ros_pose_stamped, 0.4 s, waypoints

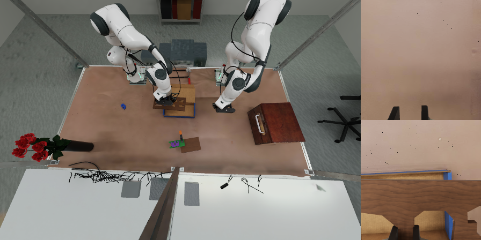R 427 -81 226, 2 2 -100, -9 -100 -2, 18. L 483 335 240, 0 0 -100, 0 -100 0, 26. Camera 854 35 1063, -31 -2 -95, -2 100 -1
right_pose: {position: {x: 0.4270, y: -0.0807, z: 0.2263}, orientation: {x: -0.999, y: 0.046, z: -0.007, w: 0.010}}
right_gripper: {position: 0.0181}
left_pose: {position: {x: 0.4833, y: 0.3345, z: 0.2402}, orientation: {x: -1.000, y: 0.002, z: 0.002, w: 0.002}}
left_gripper: {position: 0.0256}

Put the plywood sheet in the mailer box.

right_pose: {position: {x: 0.4157, y: -0.0255, z: 0.1760}, orientation: {x: -1.000, y: 0.029, z: 0.000, w: -0.002}}
right_gripper: {position: 0.0005}
left_pose: {position: {x: 0.4830, y: 0.3347, z: 0.2400}, orientation: {x: -1.000, y: 0.002, z: 0.002, w: 0.002}}
left_gripper: {position: 0.0261}
